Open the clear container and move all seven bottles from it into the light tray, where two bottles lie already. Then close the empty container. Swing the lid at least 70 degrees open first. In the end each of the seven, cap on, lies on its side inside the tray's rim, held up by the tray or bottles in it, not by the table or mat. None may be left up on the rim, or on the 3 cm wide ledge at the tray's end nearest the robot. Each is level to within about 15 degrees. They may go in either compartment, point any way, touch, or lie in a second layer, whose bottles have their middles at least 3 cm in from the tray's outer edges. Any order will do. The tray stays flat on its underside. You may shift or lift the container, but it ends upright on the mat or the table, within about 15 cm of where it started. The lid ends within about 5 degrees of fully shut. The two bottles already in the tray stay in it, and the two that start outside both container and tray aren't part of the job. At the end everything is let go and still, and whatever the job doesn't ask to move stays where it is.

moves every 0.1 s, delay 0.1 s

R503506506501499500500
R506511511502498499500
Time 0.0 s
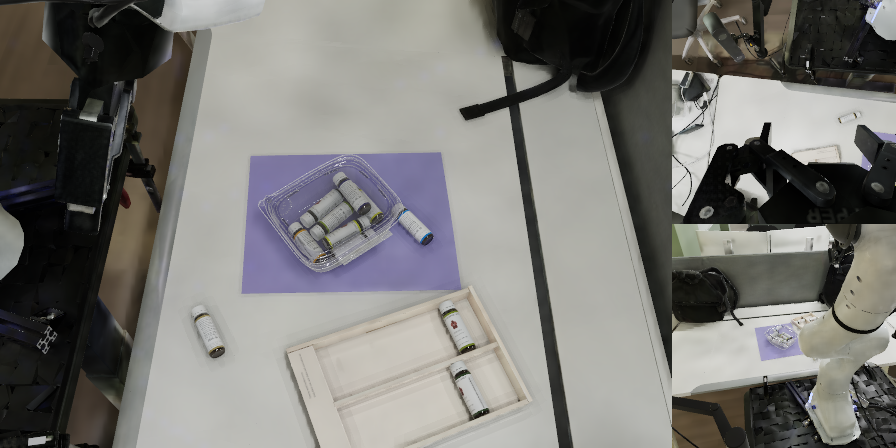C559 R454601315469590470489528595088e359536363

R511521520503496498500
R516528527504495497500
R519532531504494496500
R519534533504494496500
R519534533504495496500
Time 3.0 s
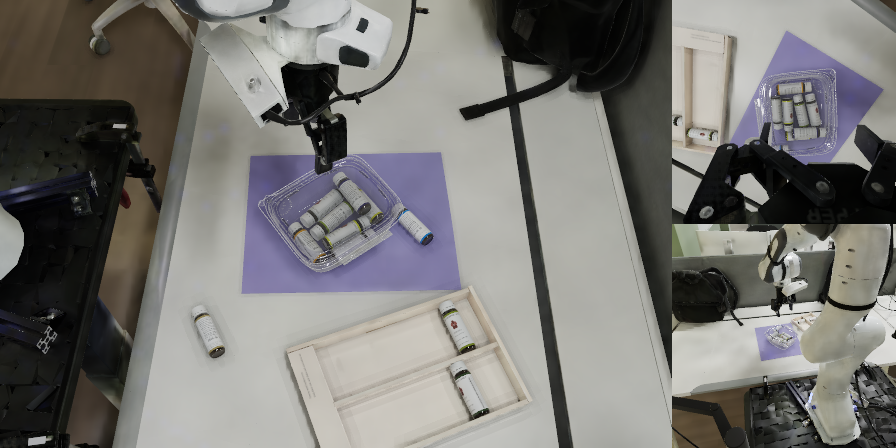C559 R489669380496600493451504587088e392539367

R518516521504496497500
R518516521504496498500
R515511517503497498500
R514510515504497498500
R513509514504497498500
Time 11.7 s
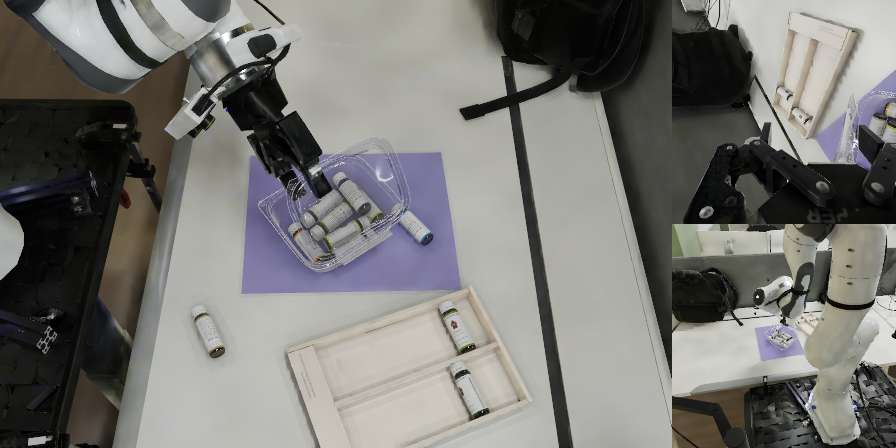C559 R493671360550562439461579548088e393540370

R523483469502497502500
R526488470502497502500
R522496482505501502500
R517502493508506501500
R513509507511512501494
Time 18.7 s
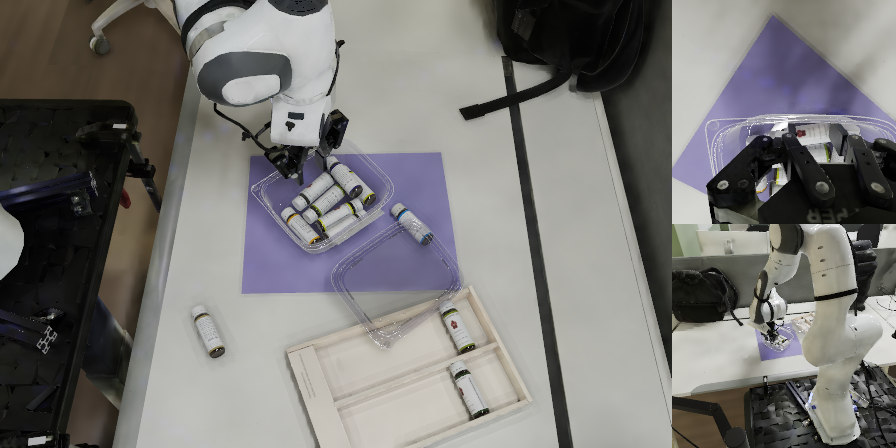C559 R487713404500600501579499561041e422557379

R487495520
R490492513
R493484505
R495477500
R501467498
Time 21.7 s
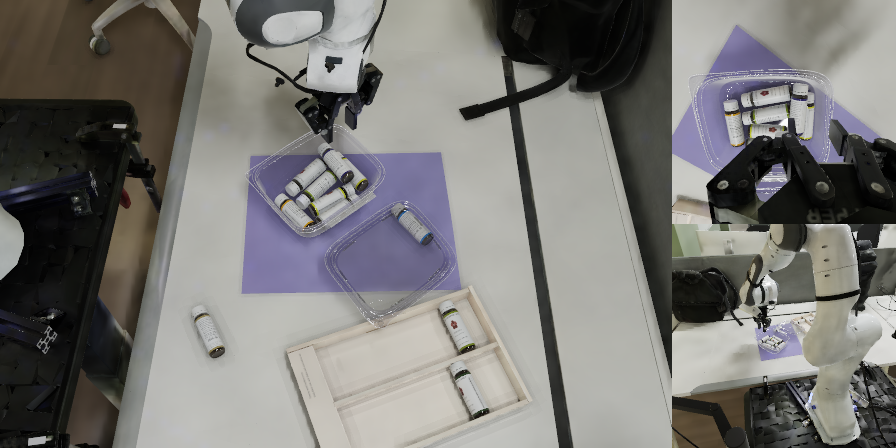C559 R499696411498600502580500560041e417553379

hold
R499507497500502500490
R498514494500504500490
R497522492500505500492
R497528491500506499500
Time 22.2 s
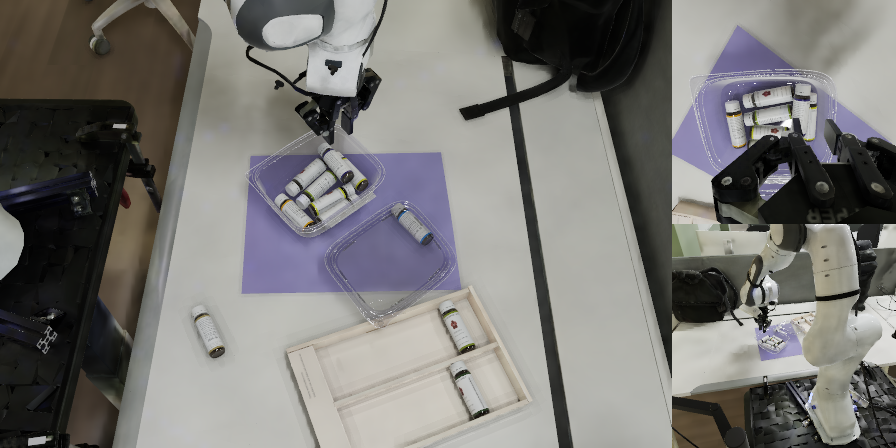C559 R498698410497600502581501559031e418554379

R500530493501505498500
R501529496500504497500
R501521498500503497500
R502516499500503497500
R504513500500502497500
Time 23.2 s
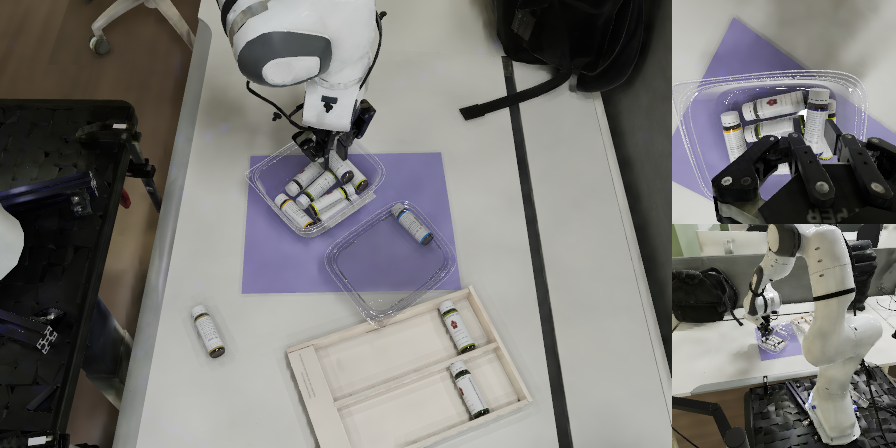C559 R496710408495600502582503557031e425560380

R505511501500502497500
R504511500500502497500
R504509500500502497500
R503507500500502497500
R503504500500502497500
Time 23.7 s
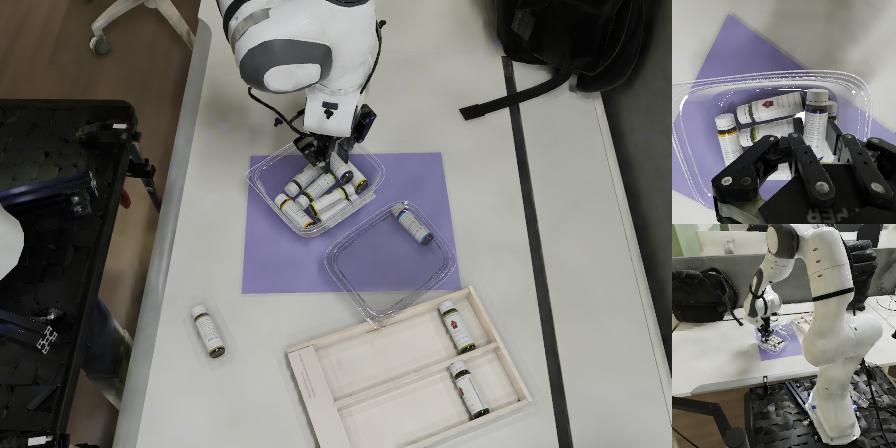C559 R497713408496600502582502557031e426561380

R504502500500502497500
R504502500500502497500
R504502500500502497500
R502502500499502498500
hold
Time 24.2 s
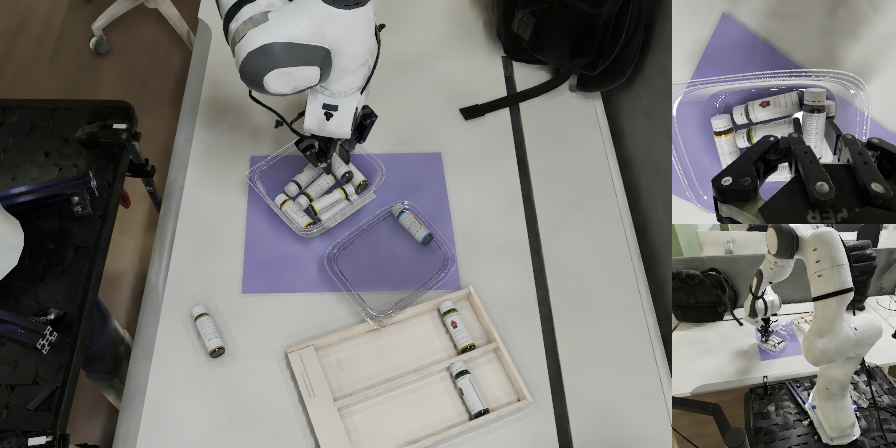C559 R497714408497600503583501556031e427562380

hold
hold
hold
hold
hold
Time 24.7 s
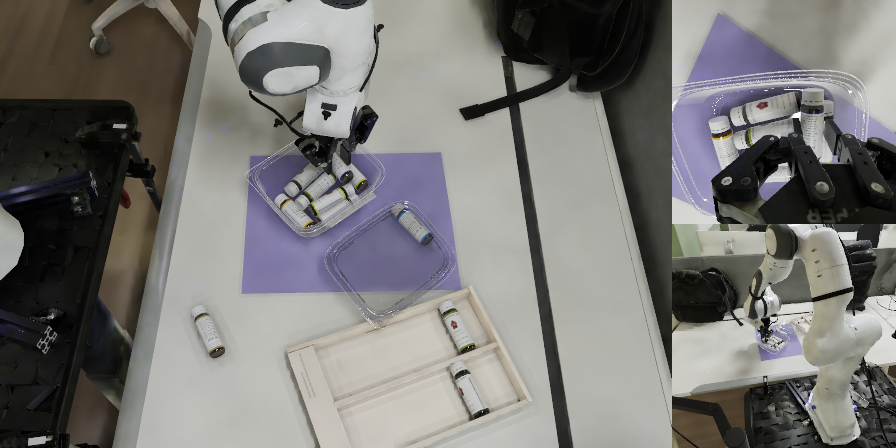C559 R498714408498600502584501555031e427562381

R499500498
R499500498
R499500498
R499499498500499500469
R499499498500500500469
R498499498500500500471
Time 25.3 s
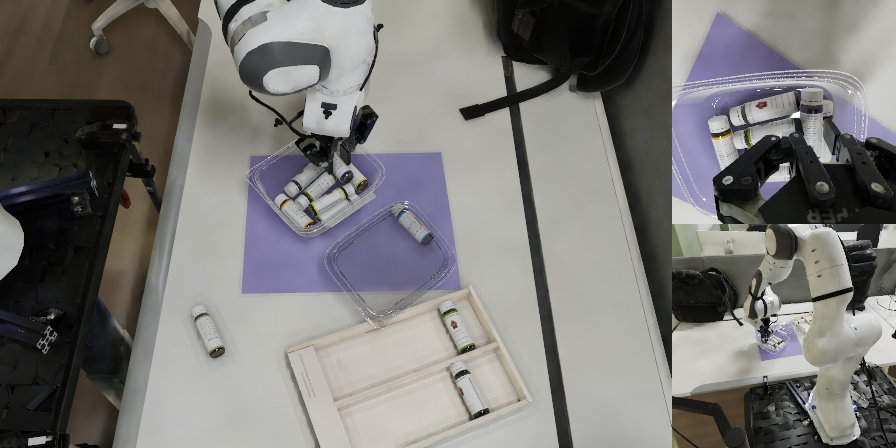C559 R498714408498600502583500555026e426562381

R498499498500500500477
R498490498500500500477
R498481498500500500477
R499465498
R500450498
R499445490500496501490
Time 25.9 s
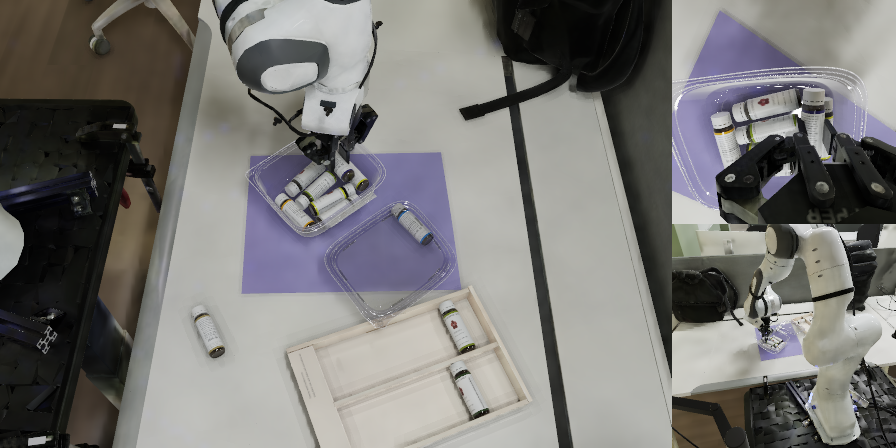C559 R498711408499600502583499555023e425560380

R498446482499492501490
R498459468499485502490
R499472459498480502490
R500483453498477502490
R501490452498476502490
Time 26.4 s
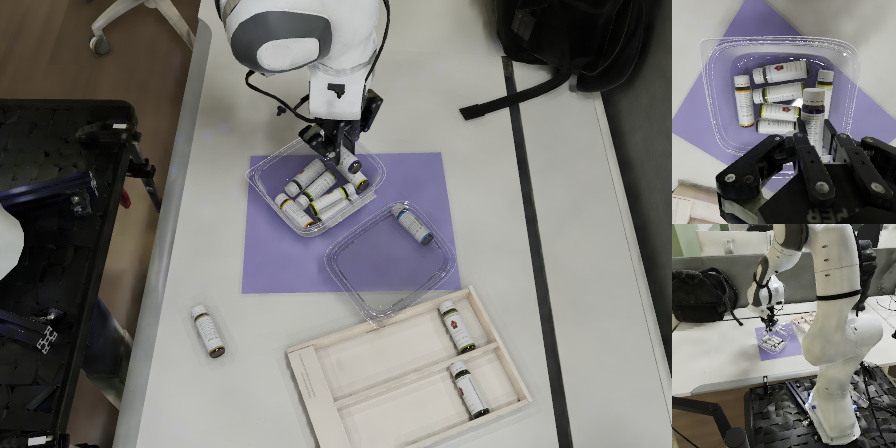C559 R500698398500600500576500565023e418553375

R501492453498476503490
R502491455498475503490
R503490456499475502490
R503489456499475502490
R504489455499475502490
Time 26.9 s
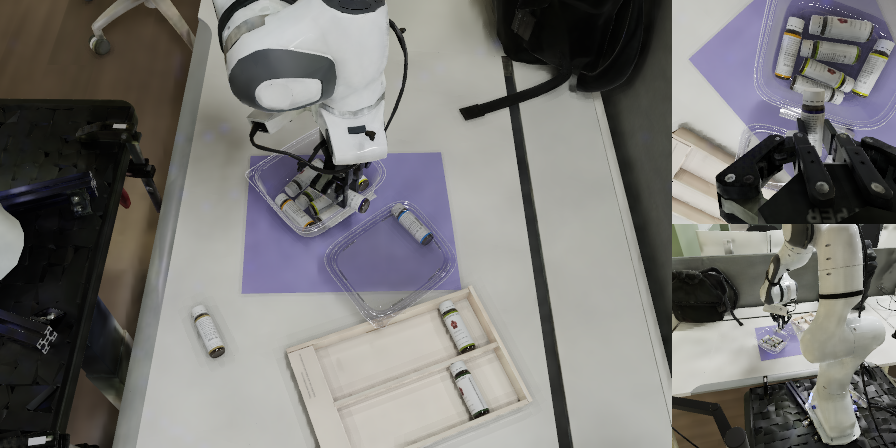C559 R501698380499600496555503583023e418552369

R504489455498475502490
R504489455498475502490
R505489456498475501490
R506489456499475501490
R507489455499475501490
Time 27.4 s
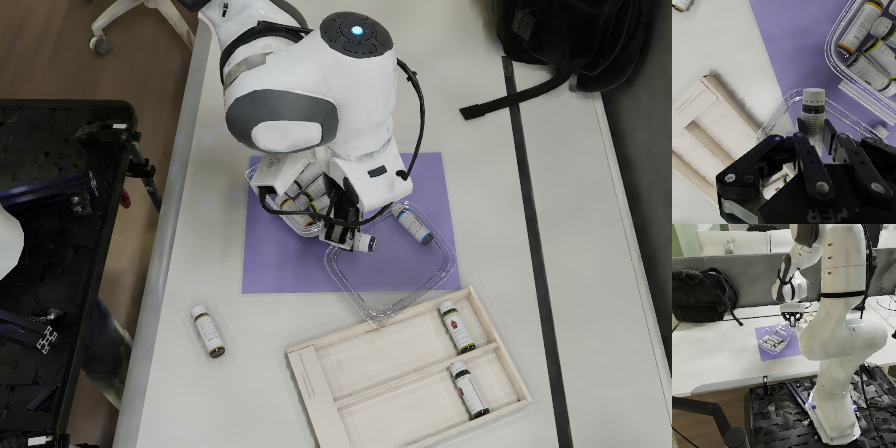C559 R503697361499600493529507595023e418552363

R509490455499475501490
R511491455498475500490
R513493455498475500490
R515495456498475499490
R515496469499481499490
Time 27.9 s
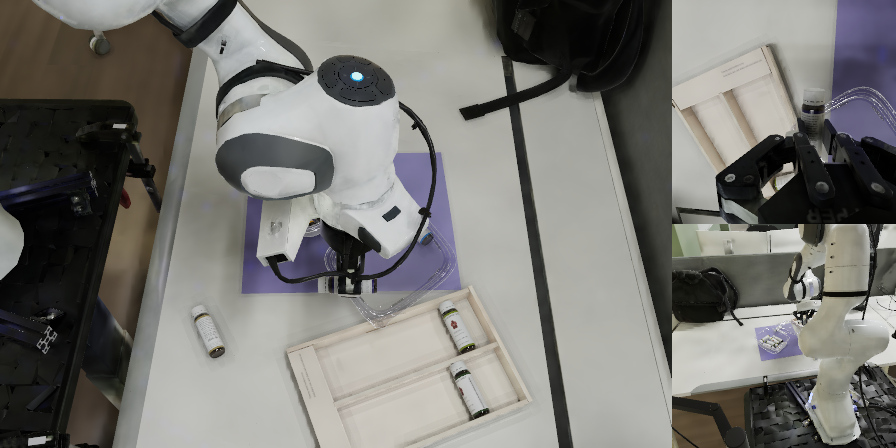C559 R503696343500599490501510599023e418552357

R516500472500483499490
R517503475500483499490
R518504475500484499490
R517503482500488499490
R517503484500489499490
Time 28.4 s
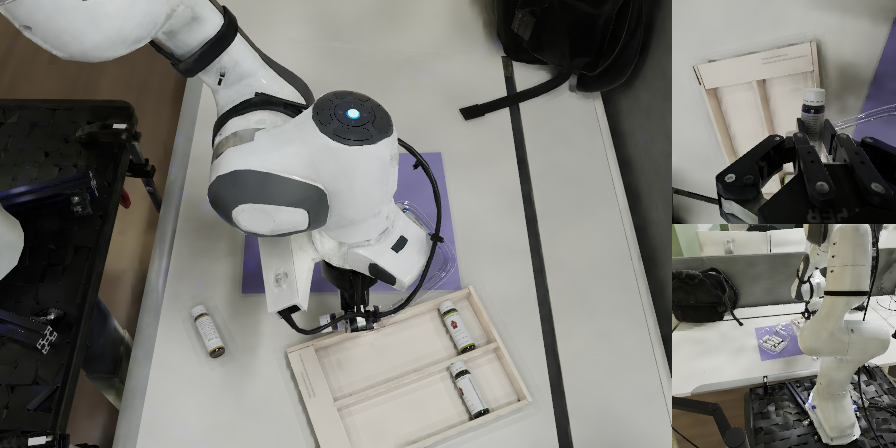C559 R503697332501599489483511598023e418553353

R517502487500490499490
R516501487500490499490
R516501488500491499490
R515500490501493499490
R516500491501493498490
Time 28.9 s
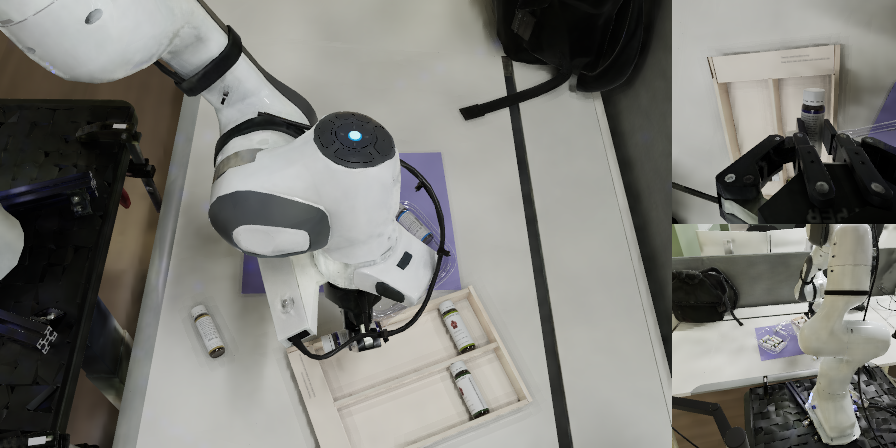C559 R504699327502599488474512596023e420554350

R516500491501493498490
R516501491501493498490
R515500492500493499490
R515500494501494499490
R515499497501495499490
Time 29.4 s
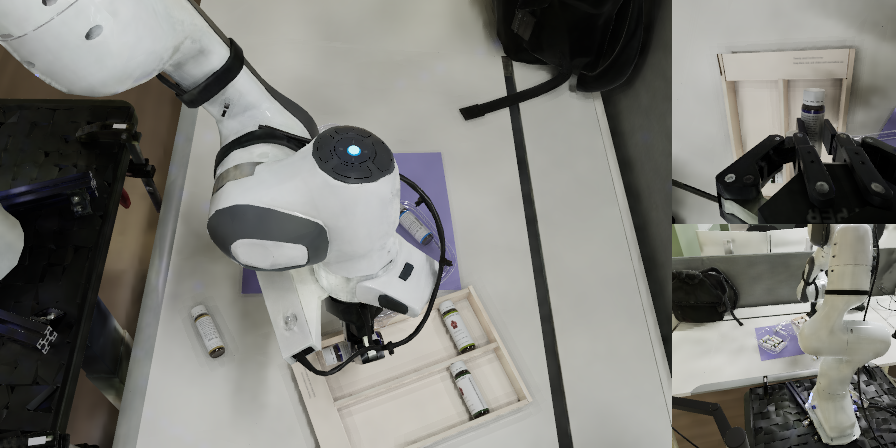C559 R504700324502599488469513594023e420555349

R515498498501496498490
R515497500501497498490
R514497500501497498490
R514497500501497499490
R512498500
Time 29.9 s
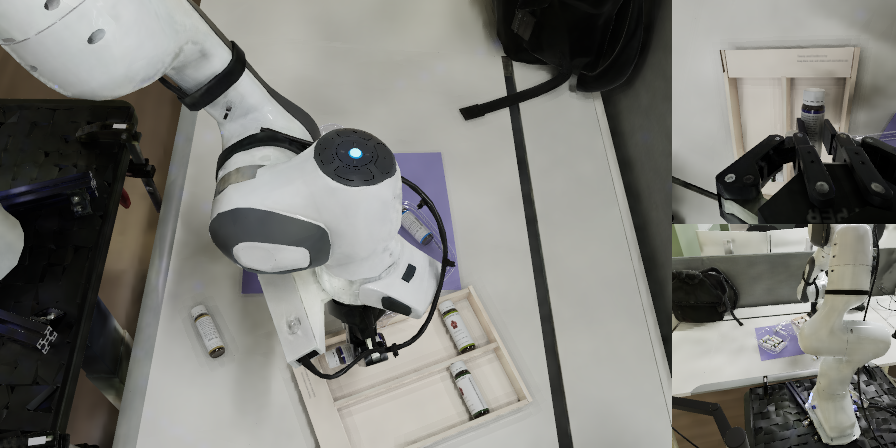C559 R506700324503599488467513594023e421555348

R508499499
R503500500
hold
R498500501
R498499501
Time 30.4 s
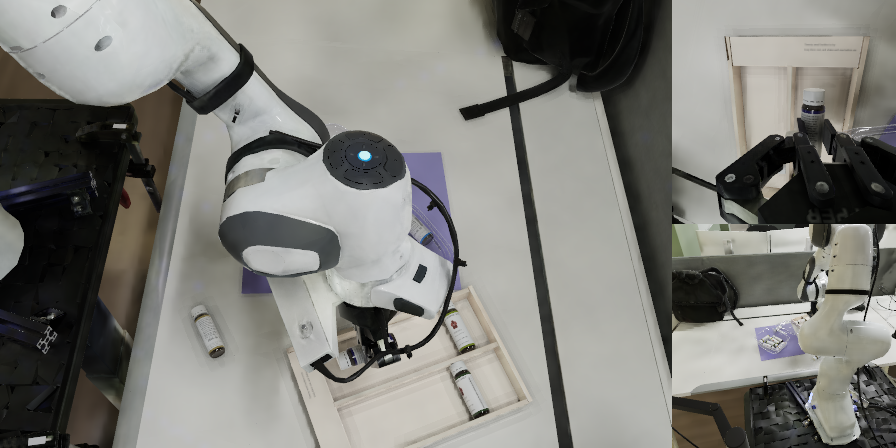C559 R509700323505599488466513593023e422556347

R498499501
R498499501
R498499501
R498499501
hold
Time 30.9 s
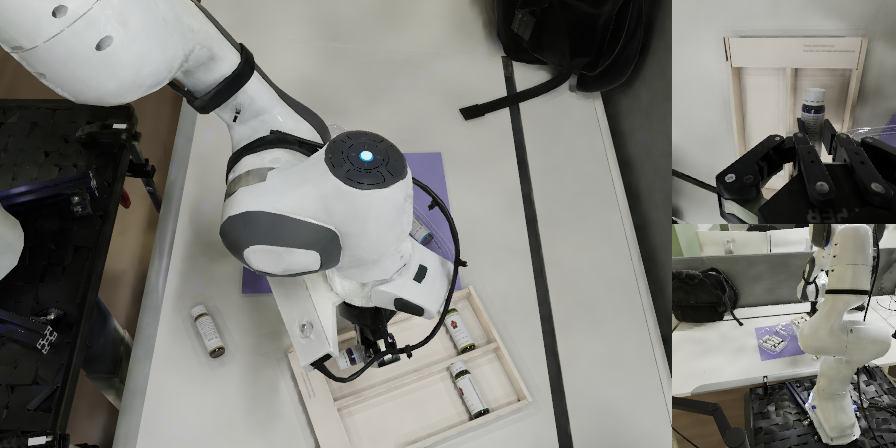C559 R508700323504599488466512593023e422556347

hold
hold
R500505500
R500512499
R501520499500499500490
R502528498
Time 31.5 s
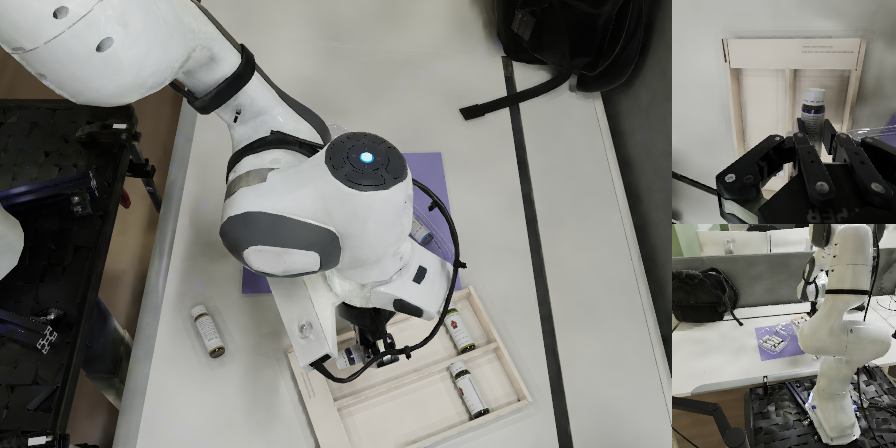C559 R508701324503599489466512593023e422557347

R504531497
R506531496499498498490
R507527495499498497490
R507523493498498497490
R506519493498498497490
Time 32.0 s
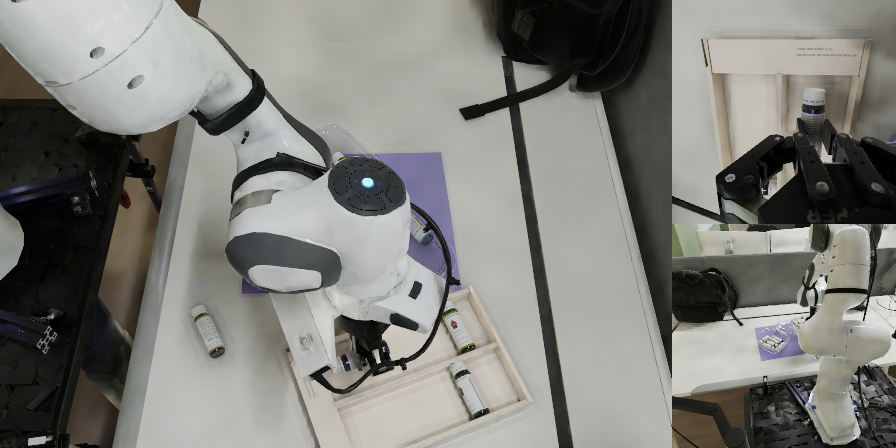C559 R507709325502600490465510593023e427561346

R505517493498499497490
R505516493497499497490
R505515493497499497490
R505512494497499497490
R505512495497499497490
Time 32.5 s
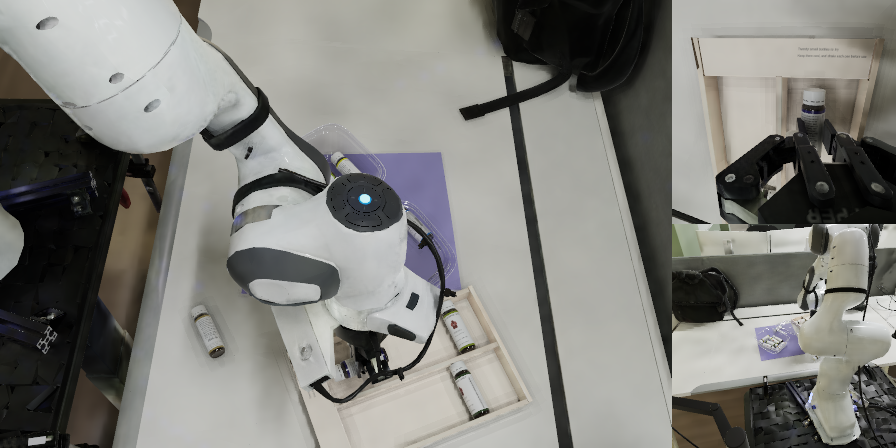C559 R507714324502600491465509593023e429564345

R505512495497499497490
R504511495497499497490
R504509495497499498490
R505507495498499498490
R505505495498499497490
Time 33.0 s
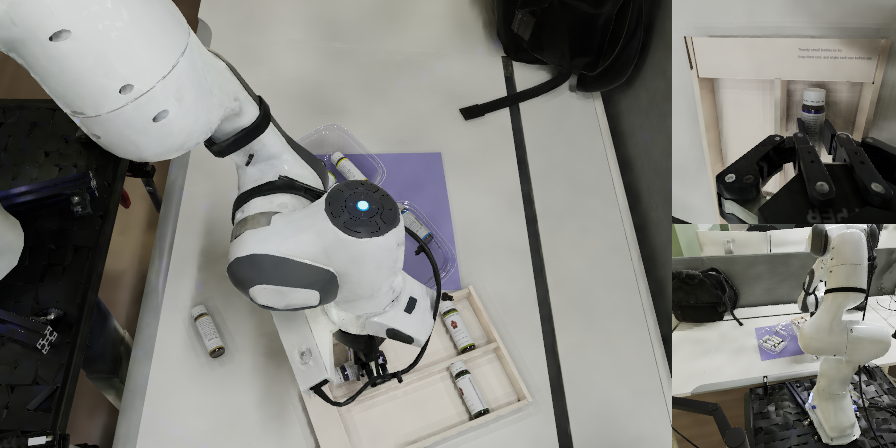C559 R506717324502600491465510593023e430566345

R505504495498500497490
R504504495498499498490
R503504496
R502504497498500499514
R502503499499501499506
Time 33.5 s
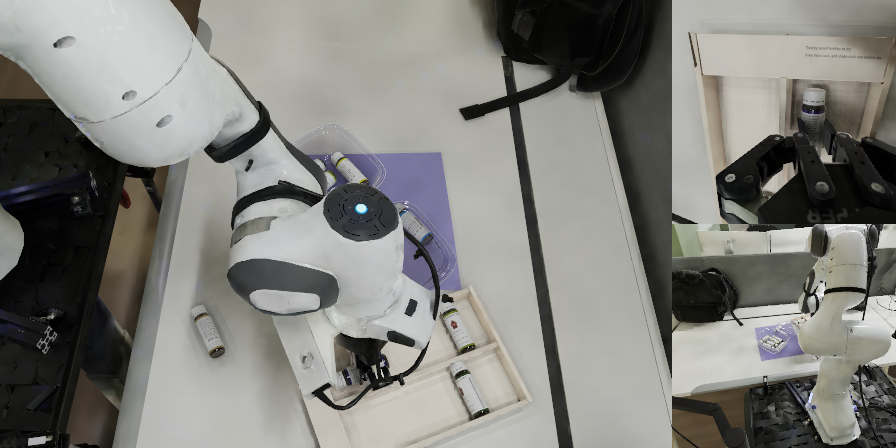C559 R507717323504599489463511592023e431566344

R502501500499501499506
hold
hold
hold
hold
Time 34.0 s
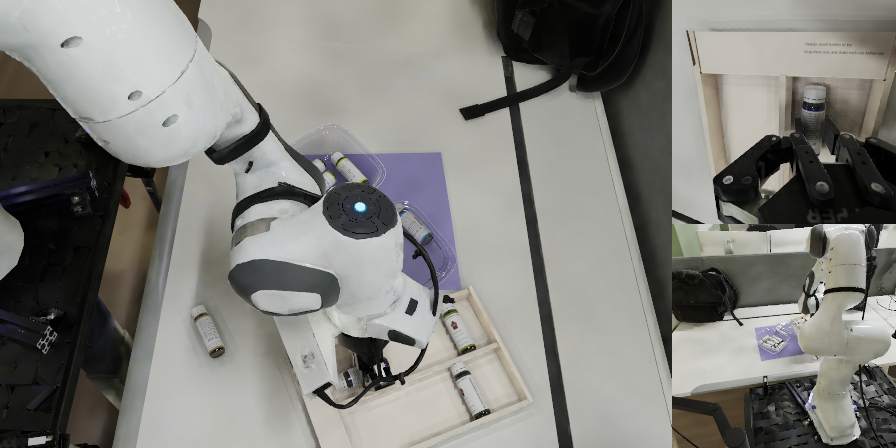C559 R508718322505599488464513592028e431567345

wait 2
R498492502
R498483503
R498467504
R497452505
R492439508
R487431512
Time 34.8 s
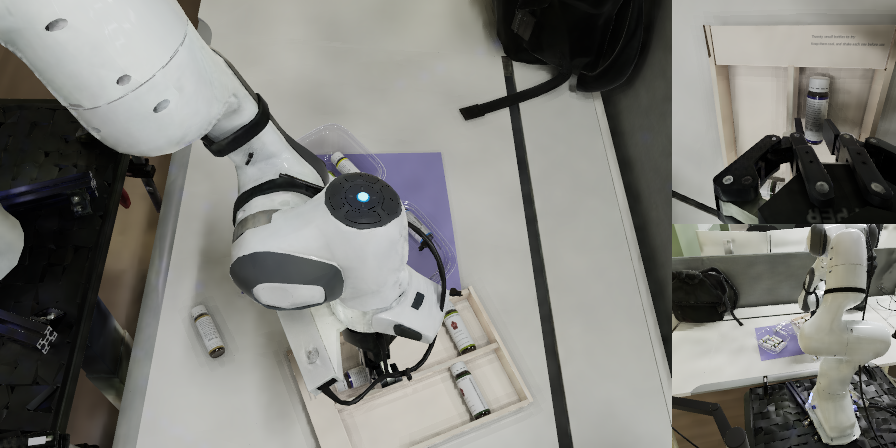C559 R511712322507599487464514592028e429564346

R480440523502498503500
R475452533503496503500
R471470543504494504495
R469484549504492504495
R469491551503491504494
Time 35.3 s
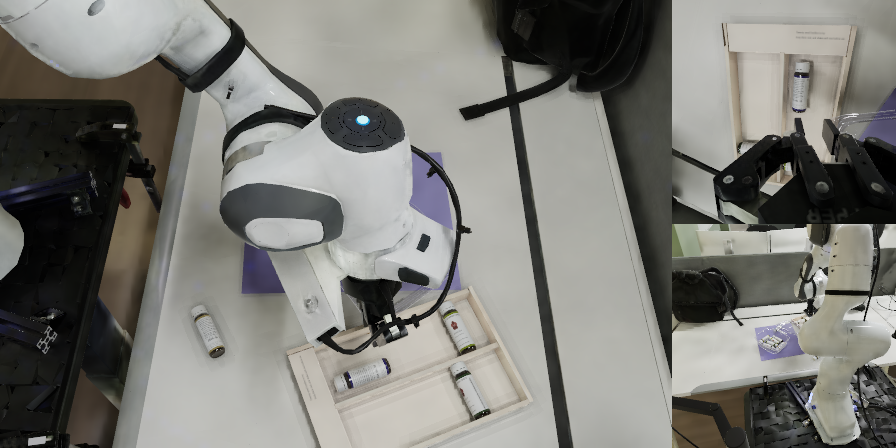C559 R510695330507599487462515591025e419554350

R470493551503491504500
R472493550503491503500
R473492549502492503500
R474491548502492502495
R475491548502493502495
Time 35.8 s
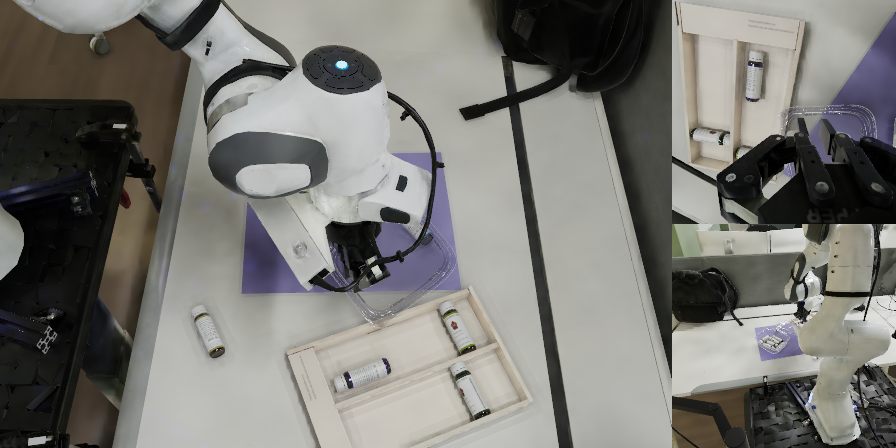C559 R504694348506599490451512586021e416550355

R475491547502493502494
R475491547502493502500
R475491546502493501500
R475492546502493501500
R476492546502493501495
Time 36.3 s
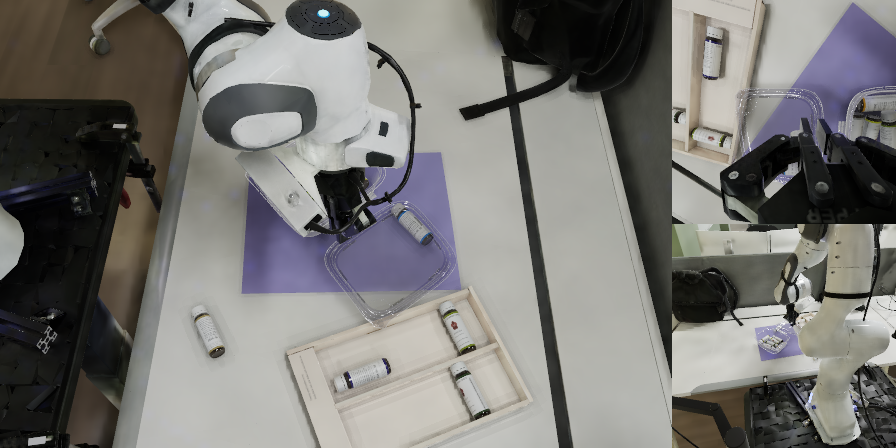C559 R499694365505600492442510581014e413548360

R476492546502493501495
R477492546502493501494
R477492545502493501500
R477493545502493501500
R477495544502494501500
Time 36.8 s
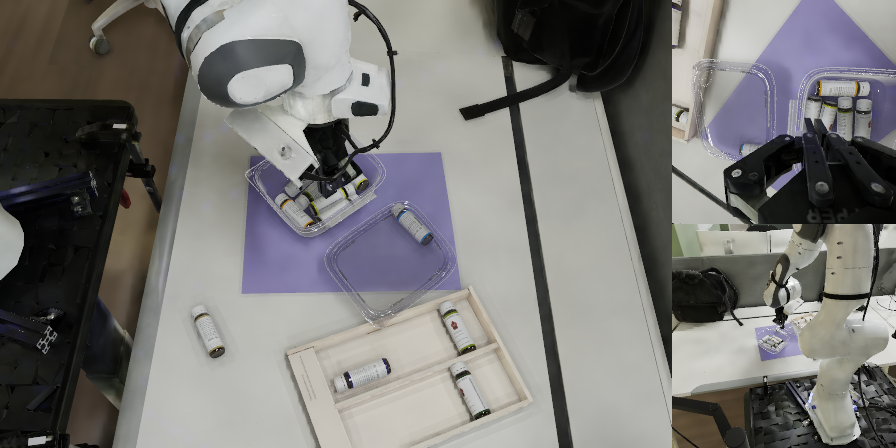C559 R494693383505600494434508575007e411547365

R481495530501496501500
R482497527501496501495
R483499523501496501495
R483500523501496501500
R486500517
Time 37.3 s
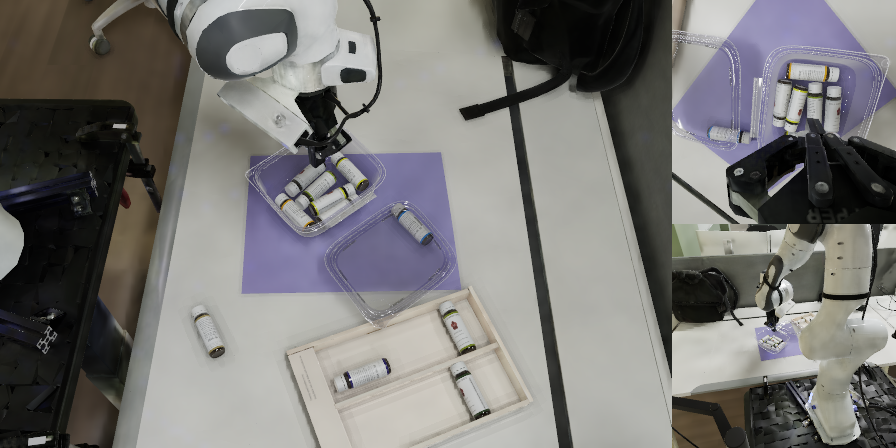C559 R491694395505600495429507570002e411547368

R487501515
R489502513501498501500
R489503512
R490504512501498501498
R491503510
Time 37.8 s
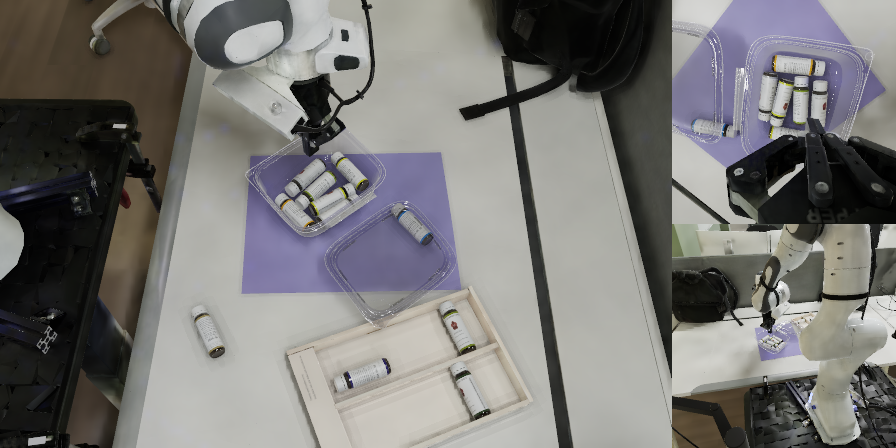C559 R488694401505600495427506568002e411547369

R492503509501498501490
R492503509
R493503510501498500498
R493503510
R494502508
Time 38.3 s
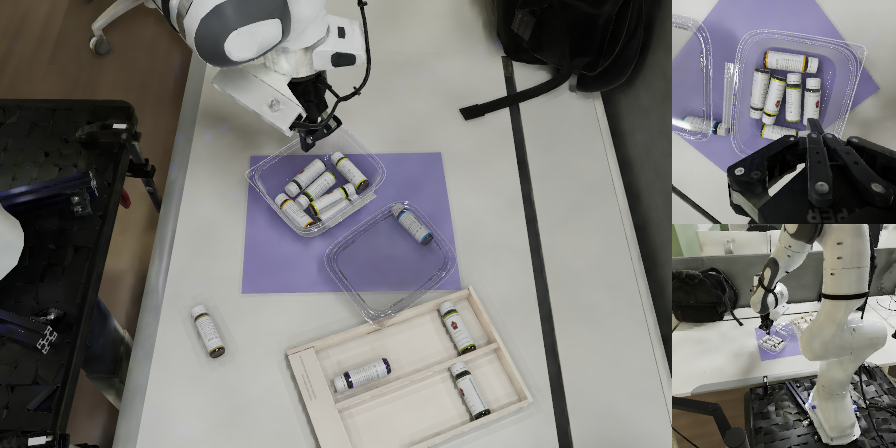C559 R487696403504600496426506567000e411548370

R494501505
R495500503
R495500502
R495500502
R495500502
R496500501
R496499500
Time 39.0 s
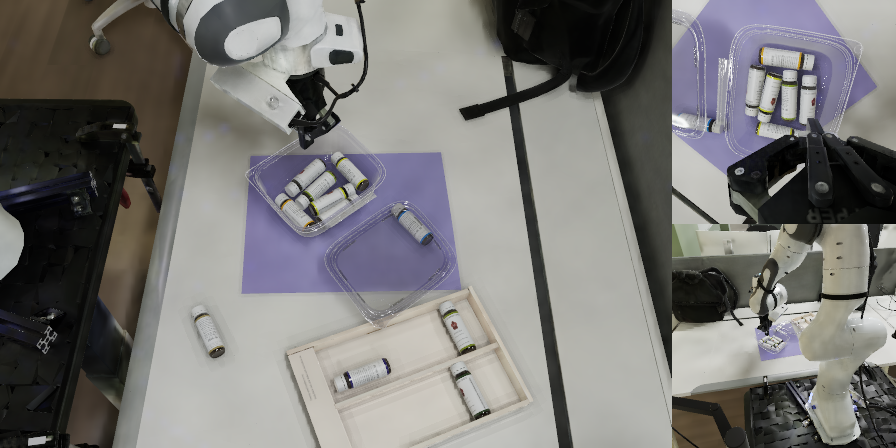C559 R487696405504600496426506567000e412548371

R497499499
R498499498
R499498498
R500498498
R500498499
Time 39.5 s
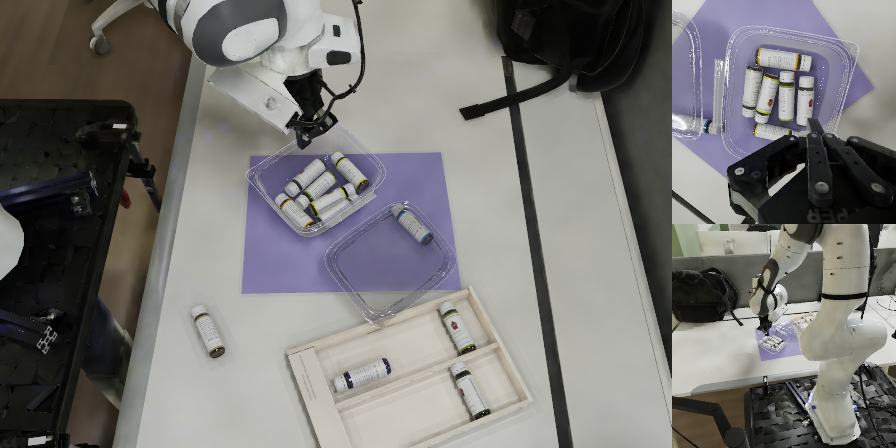C559 R486696405504600497426505567000e412548370

R500498499
R500498500
R500498500
hold
hold
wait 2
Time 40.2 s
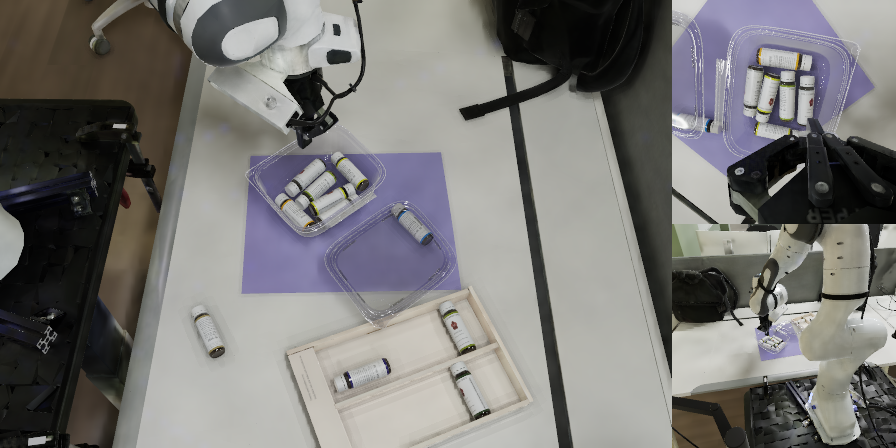C559 R486696405504600497426505567000e412548370

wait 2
R501508501
R502516502
R503528503
R505536504
R506534504
R508534504
R511530504
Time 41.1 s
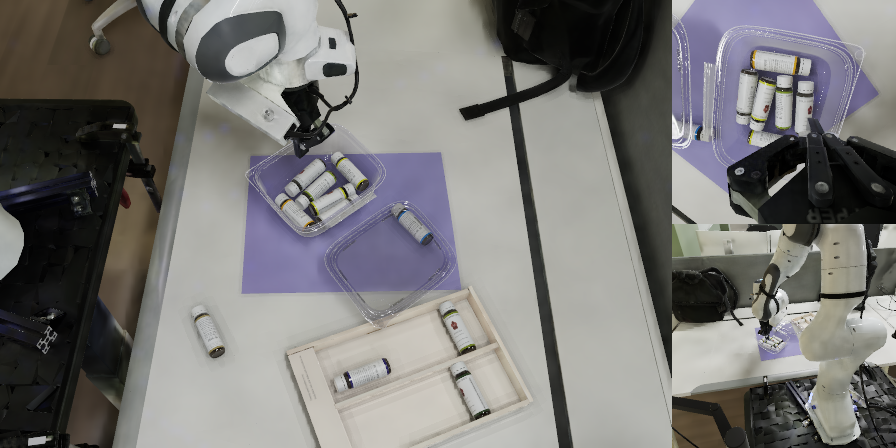C559 R484703405504600497425505566000e416551371

R512527504
R512524503
R511522503
R511518502
R509516501
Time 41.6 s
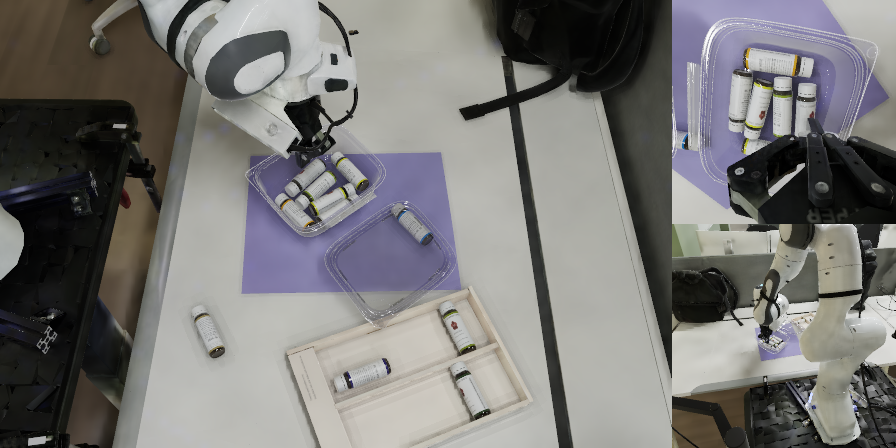C559 R485709406504600497425505566000e421554372

R508516499
R507514499
R505514498
R504514497
R503513497
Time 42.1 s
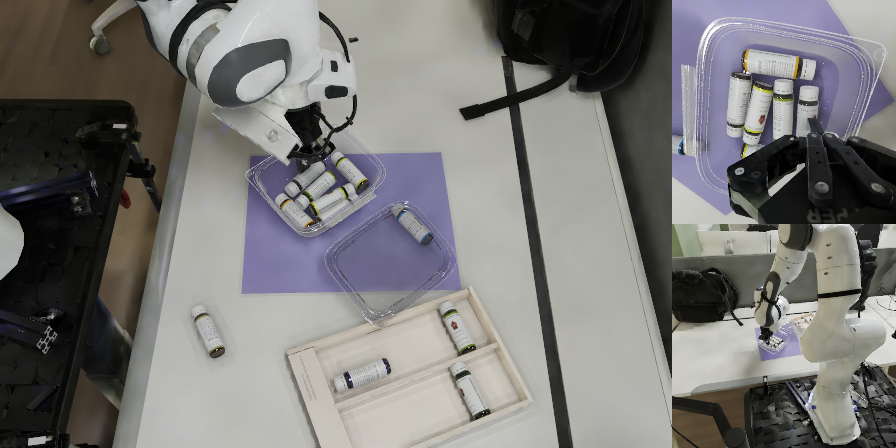C559 R485711405504600497425505566000e422556372

R503511498
R503510499
R503509499
R504508500
R504508499
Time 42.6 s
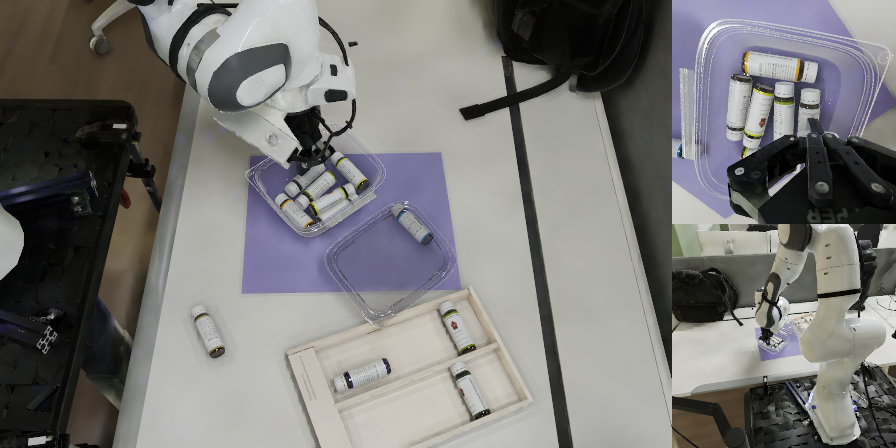C559 R485712404504600497425505566000e423556372

R503507500
R504506501
R504503501
R504502501
R504502501
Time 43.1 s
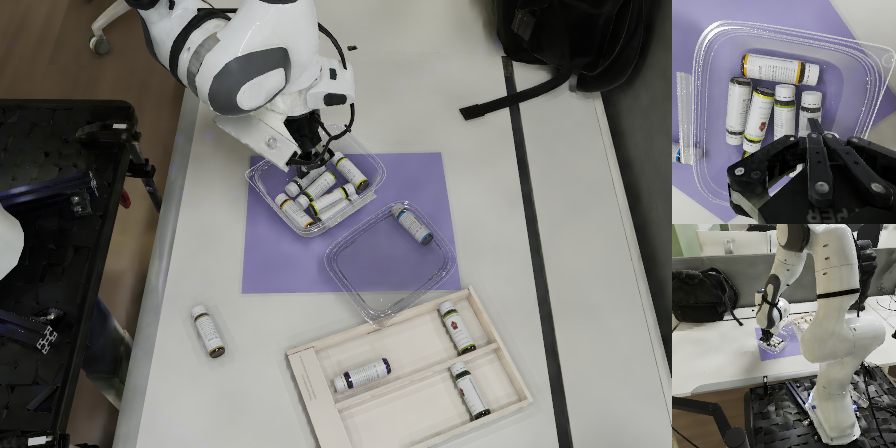C559 R485714404504600497426505567000e424557373

R503502502
R502502502
R501502502
R500502501
R499502501
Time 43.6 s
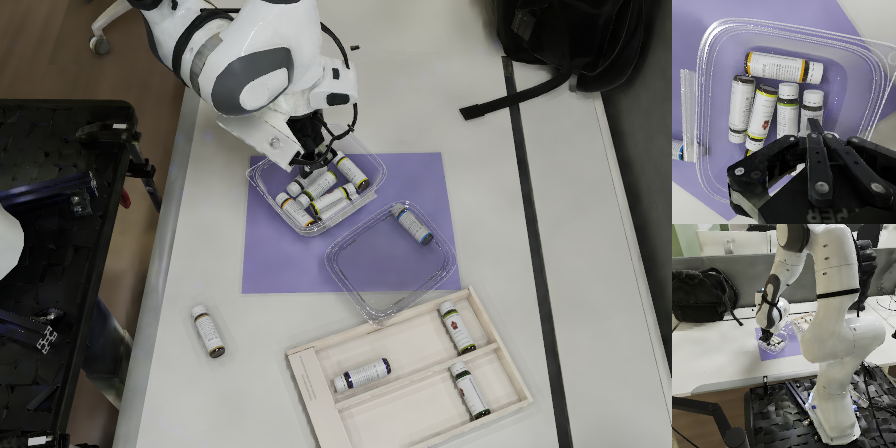C559 R486714404505600497426506567000e424557373

R499502501
R499502501
R499502501
R499502501
R499502501
R499502501
R499502501
R495502503
R491502505
R487502507
R483502509500499501500
R483503508
R485503505
R487493501
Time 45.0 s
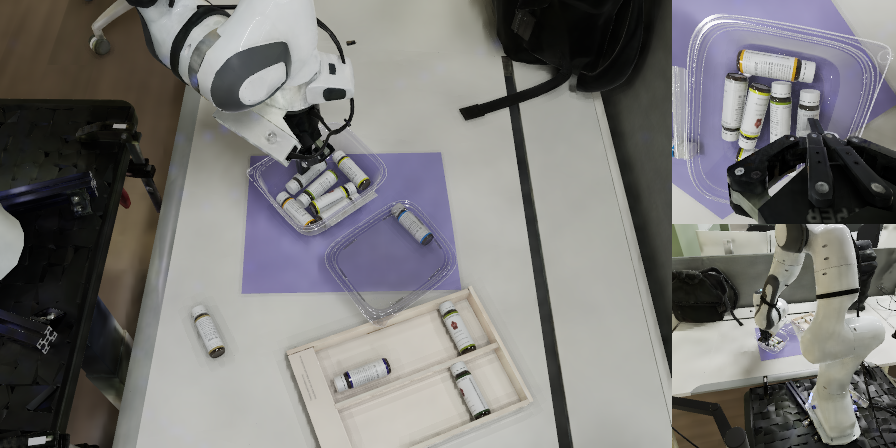C559 R485714406505600496425506566000e424557374

R488484500
R494480498500500501514
R499476495500500501508
R508478490499501501531
R513482486498500501522
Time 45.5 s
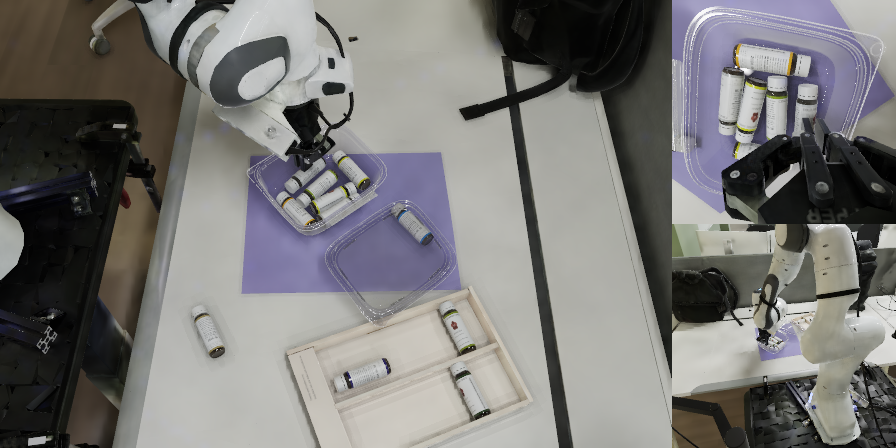C559 R485712408506600497425506566011e423557374

R513486486498499501522
R511491487499499502513
R509494488499499502505
R508497489
R507498491499498502500
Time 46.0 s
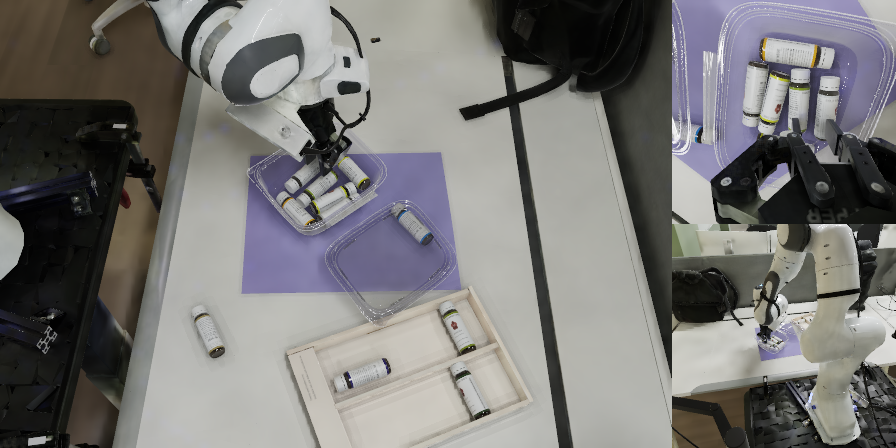C559 R491710405507600496426508567033e423557373

R503498492499498502500
R501499492499498502500
R500501492499498502500
R500502492499498502500
R500501492499498502500
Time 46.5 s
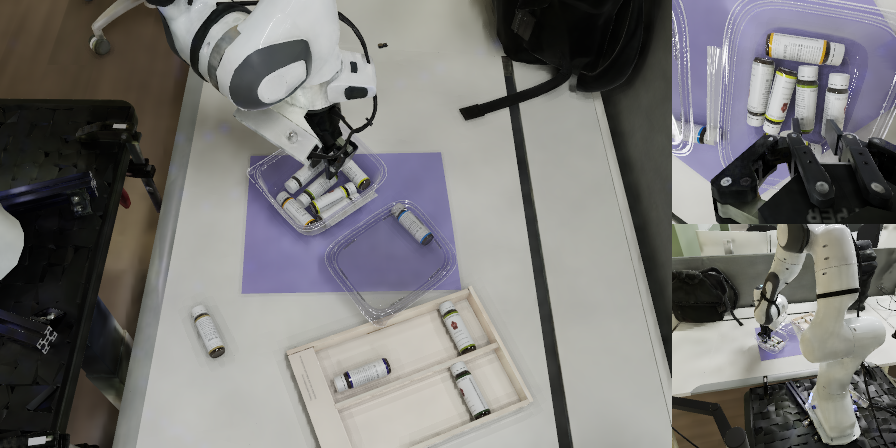C559 R493712404507600496426508567033e425558372

R499499493
R499497493
R499495494
R499494494
R499493494
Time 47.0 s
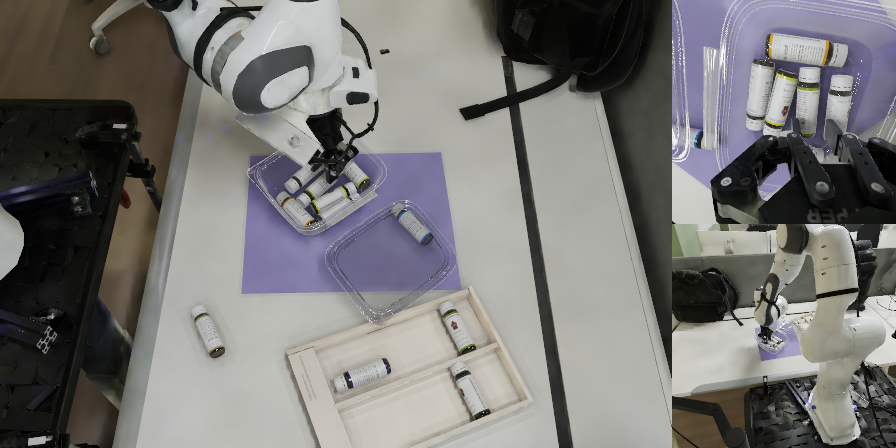C559 R493714404506600496427507568033e426560372

R499493494
R498493494
R498494494
R497494496
R497494498
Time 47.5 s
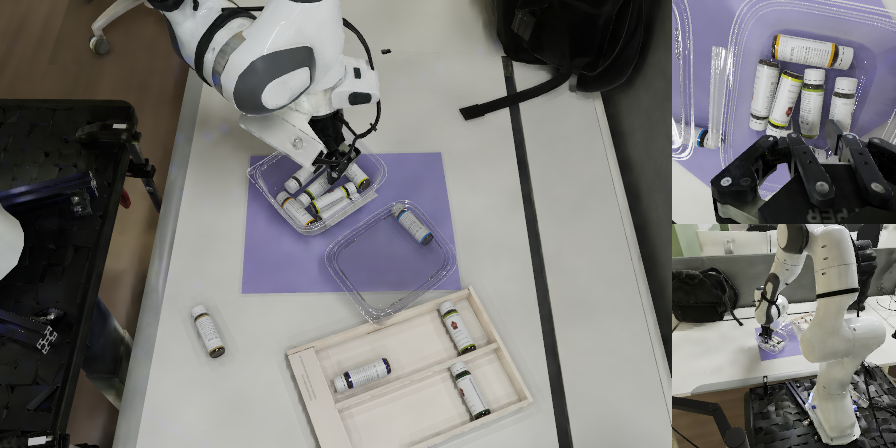C559 R494713403506600496425507566033e426559372

R497496500
R496498501
R495500501
R495500502
R496500502
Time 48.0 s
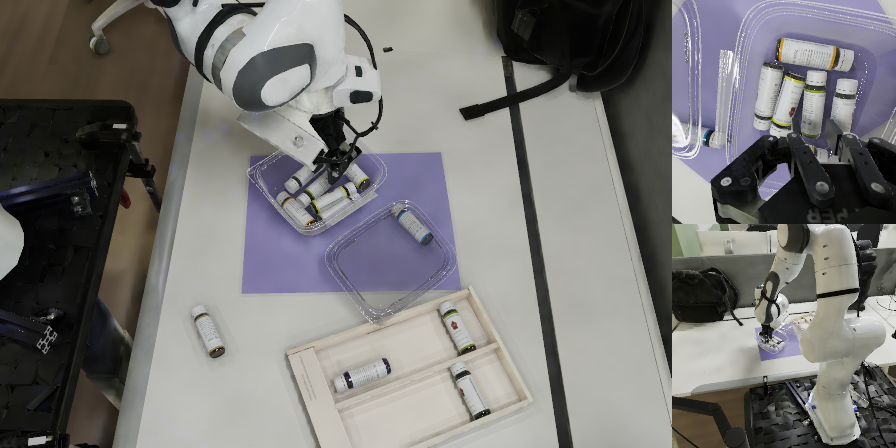C559 R494712402505600495425507566033e425559372

R498500501
hold
hold
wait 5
R500500505500500500493
R498499508500500500493
